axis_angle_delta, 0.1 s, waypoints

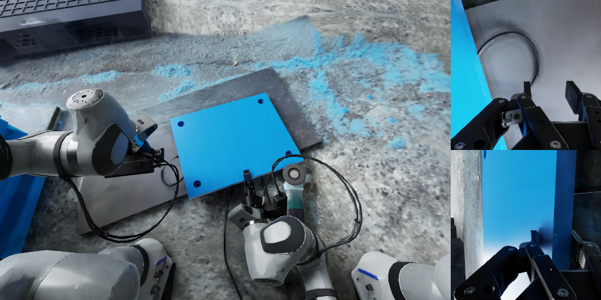R 302 44 47, 88 10 -46, -44 -17 -88, 37. L 314 390 106, -7 -2 -100, -16 99 -1, 44. Camera 104 98 728, 41 5 -91, 5 -100 -3

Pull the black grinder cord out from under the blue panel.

right position: 1.2 0.3 0.4; rotation: 0.66 -0.59 -0.47 0.4; gripper: 0.0
left position: -0.1 -0.1 -0.2; rotation: -0.54 0.83 0.15 0.1
